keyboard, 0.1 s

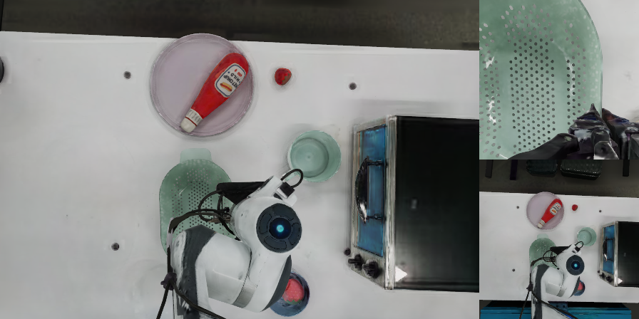R 13 962 -87, -14 99 -2, 99 14 4, 3. Camera 1058, 3 100 4, 100 -3 0

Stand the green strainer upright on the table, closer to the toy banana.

> f3 x3
